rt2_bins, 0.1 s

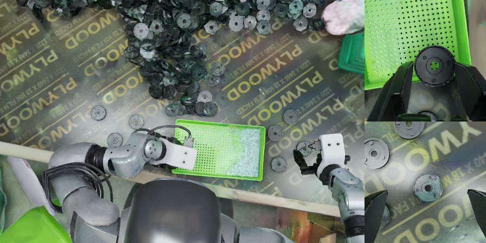R 193 -338 57, 47 9 -88, 18 -98 -1, 82. L 140 14 62, -8 -48 -87, -99 14 2, 42. Camera 147 18 878, 10 0 -99, 11 -99 2

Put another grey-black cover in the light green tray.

0 128 128 128 128 128 128 0 128 127 128 128 128 128 166
